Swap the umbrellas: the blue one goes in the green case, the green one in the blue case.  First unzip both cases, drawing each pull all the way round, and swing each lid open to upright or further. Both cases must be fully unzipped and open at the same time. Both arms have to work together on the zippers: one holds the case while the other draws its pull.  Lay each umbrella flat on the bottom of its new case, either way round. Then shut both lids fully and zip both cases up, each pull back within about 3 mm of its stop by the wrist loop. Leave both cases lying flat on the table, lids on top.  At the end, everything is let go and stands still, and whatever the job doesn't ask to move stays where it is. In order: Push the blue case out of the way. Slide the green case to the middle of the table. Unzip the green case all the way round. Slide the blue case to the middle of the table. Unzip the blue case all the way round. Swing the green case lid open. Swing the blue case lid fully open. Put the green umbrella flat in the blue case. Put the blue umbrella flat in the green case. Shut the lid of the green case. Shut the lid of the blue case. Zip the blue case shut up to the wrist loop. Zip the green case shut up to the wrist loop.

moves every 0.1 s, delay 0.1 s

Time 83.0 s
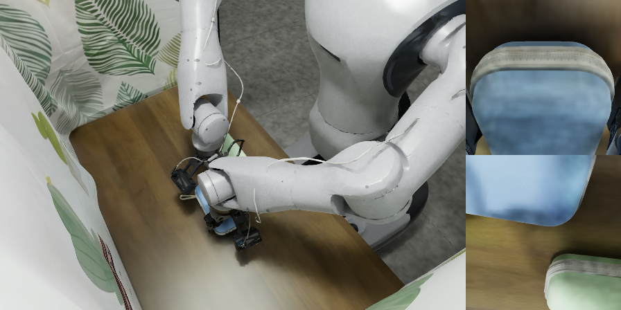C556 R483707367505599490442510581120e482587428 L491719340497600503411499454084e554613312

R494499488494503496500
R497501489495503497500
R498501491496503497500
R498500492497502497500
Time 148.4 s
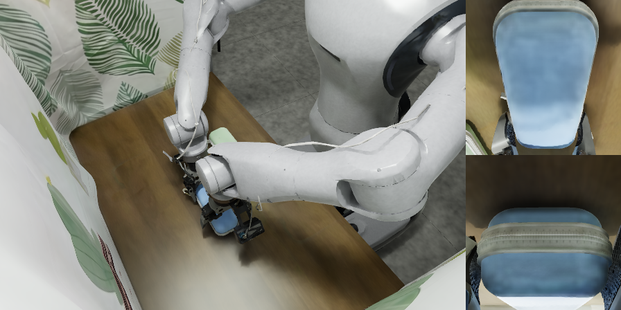C556 R479719361517594470588499547083e481623450 L491706340497600502412498452120e553601308

hold
hold
hold
L499515500500500500488
L498530499500501500488
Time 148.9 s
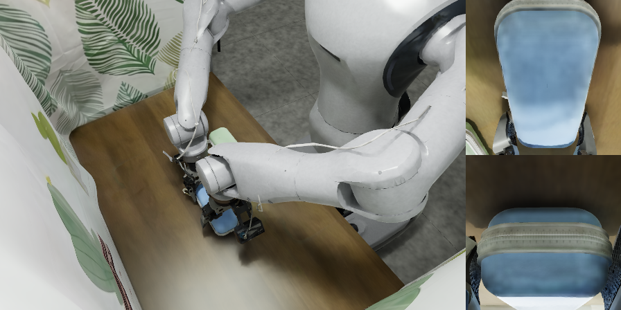C556 R479719361517594470588499547083e481623450 L490707340497600503412498452118e553602308

L502532499500501499493
R501500501501500500538 L502523500e503524506
R501500501501500500538 L501518500e504522505
R501485499500500500530 L501511502501499499460
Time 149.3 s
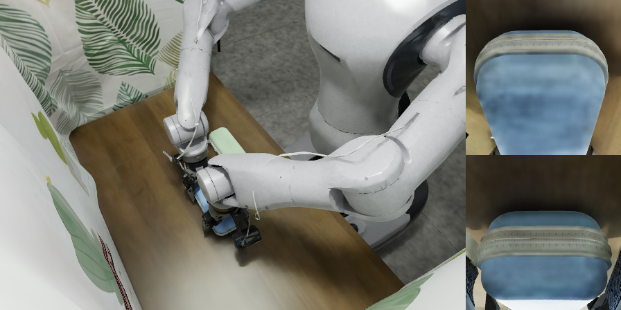C556 R479719362517594471588499547101e480623451 L490717339497600502412498453109e552609311

R502473498499500499510 L500504501500500499460
R500469495 L499500501500500500465
R499475497 L500500501500500500477
R500480497 L500500501500500500477
